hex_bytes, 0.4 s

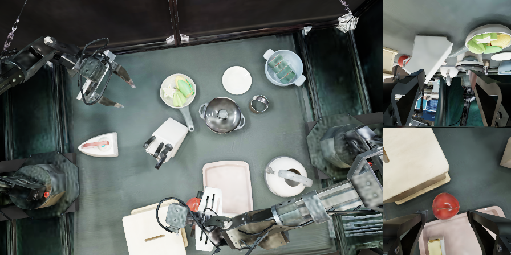R 12 728 -136, -33 94 5, 19 2 98, 61. L -192 685 190, 72 57 -39, 45 4 89, 61. Camera 820, -1 99 14, 100 1 0

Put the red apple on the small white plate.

7897D48BE7E27C47FC0097FD7F780080080080001C
